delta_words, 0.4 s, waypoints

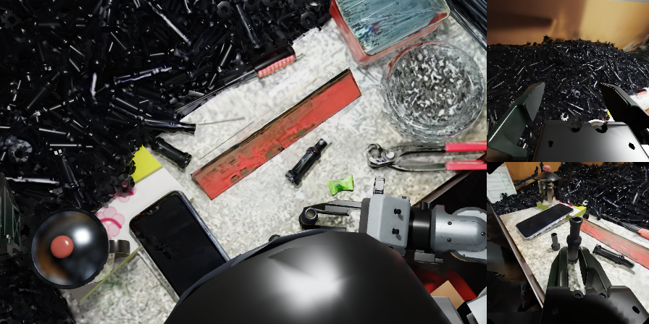R 80 689 59, -95 29 12, 13 0 99, 13. L -260 530 67, -19 31 93, 98 -4 21, 82. Camera 725, 0 98 18, 100 0 0

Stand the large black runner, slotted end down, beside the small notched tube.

R right 1 down 7 near 8 tipleft 2 close 13 L right 0
